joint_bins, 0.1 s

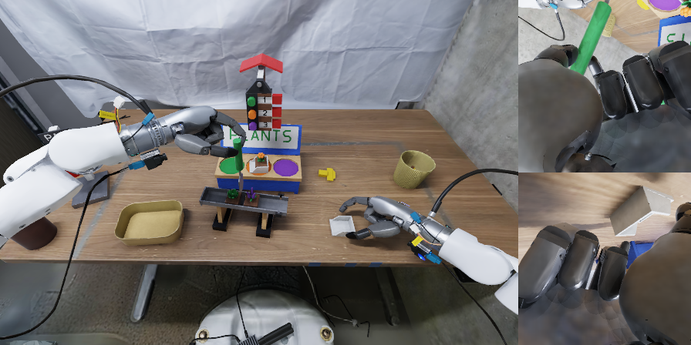R joints -79 -48 -1 -88 -17 36 7, 403 -216 31, 0 60 -80, -100 0 0, 67, tips -79 -127 220, -78 -208 222, -31 -144 124, -10 -148 122, 4 -150 110. L joints 58 56 10 -115 -13 -19 -27, 420 73 285, -24 -82 -53, 96 -28 0, 13, tips -47 149 222, -46 172 223, -23 143 133, -4 147 129, 10 155 118. Camera 42 15 612, 69 3 -73, 3 -100 -1

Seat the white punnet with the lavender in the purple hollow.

130 129 126 132 126 130 126 178 128 128 128 128 128 128 128 128 128 128 128 128 128 128 128 128 128 128 128 128 128 128 0 128 128 128 128 128 128 128 128 128 128 128 128 128 128 128
